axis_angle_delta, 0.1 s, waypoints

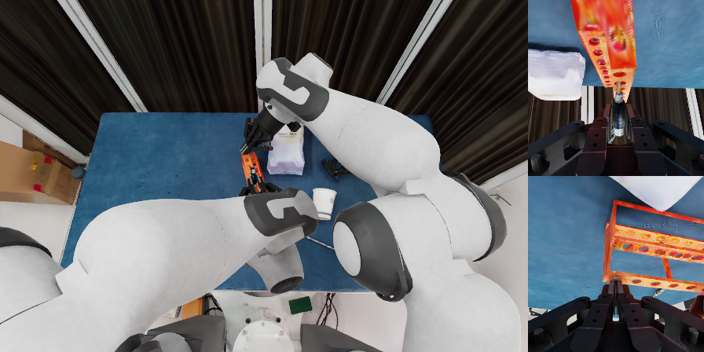R 589 98 110, -38 56 -74, -83 -56 0, 1. L 478 60 124, 83 28 -48, -30 95 4, 14. Camera 183 15 879, 38 3 -92, 8 -100 0

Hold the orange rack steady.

right position: 0.0 -0.1 -1.3; rotation: -0.95 -0.31 0.07 0.7; gripper: 0.1
left position: 0.3 -0.2 -1.4; rotation: 0.49 0.36 0.79 1.0; gripper: 0.0
